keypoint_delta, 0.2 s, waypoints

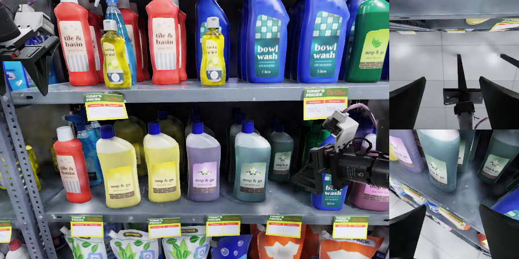R 281 282 456, -46 25 85, 87 -4 49, 87. L -355 51 429, 0 88 48, 100 2 -4, 87. Camera 76, -1 33 94, 100 2 0

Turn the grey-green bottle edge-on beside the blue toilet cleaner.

R487529510487495484479505497
